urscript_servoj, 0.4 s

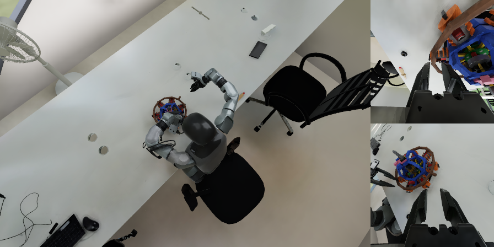R joints -58 -72 34 30 50 38 72, 324 -222 152, 31 69 -65, 66 -65 -38, 24. L joints -102 35 -82 -7 70 -61 -19, 227 -44 107, 9 -37 -92, 96 29 -2, 22. Camera -76 196 1235, 23 -20 -95, -68 -74 -1
servoj([-1.0130, -1.2505, 0.5958, 0.5169, 0.8808, 0.6707, 1.2612]) # right
rq_move(180) # right
servoj([-1.7889, 0.6102, -1.4384, -0.1135, 1.2181, -1.0567, -0.3361]) # left
rq_move(186) # left

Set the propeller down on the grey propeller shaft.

servoj([-0.9513, -1.3031, 0.6085, 0.4913, 0.8453, 0.5801, 1.3076]) # right
servoj([-1.7693, 0.7538, -1.4067, -0.1976, 1.1882, -1.0438, -0.3383]) # left
rq_move(185) # left
